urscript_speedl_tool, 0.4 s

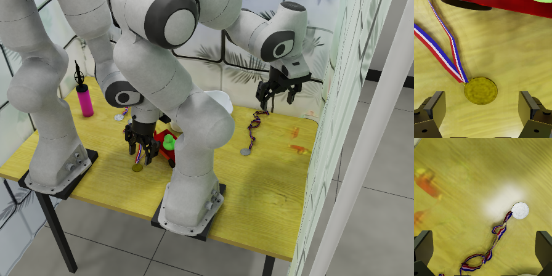R 228 809 1020, -1 100 0, -93 -1 -37, 85. L -212 977 953, -17 97 -17, 78 3 -63, 62. Camera 1025, 1 68 73, 100 -1 0

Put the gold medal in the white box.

speedl(in_tool([0.000, 0.000, 0.000, 0.00, 0.00, 0.00]), a=5) # right
rq_move(0) # right
speedl(in_tool([0.000, -0.001, 0.001, 0.00, 0.00, 0.00]), a=5) # left
rq_move(69) # left
